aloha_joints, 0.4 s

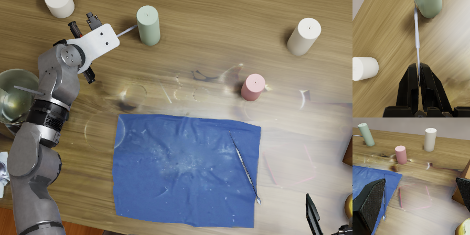R joints 6 -25 -58 -32 18 52 70, 229 -275 181, 88 38 -29, 38 -92 -6, 82. L joints -73 45 -46 50 -9 31 -45, 446 226 102, 57 -12 -81, -67 -64 -38, 2. Camera 117 -16 973, 24 5 -97, 21 -98 0
[-1.277, 0.789, -0.803, 0.873, -0.158, 0.543, -0.792, 0.03, 0.097, -0.439, -1.007, -0.567, 0.310, 0.906, 1.215, 1.00]

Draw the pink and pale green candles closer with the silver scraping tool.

[-1.249, 0.821, -0.833, 0.832, -0.144, 0.366, -0.889, 0.00, 0.097, -0.439, -1.007, -0.567, 0.310, 0.906, 1.215, 1.00]
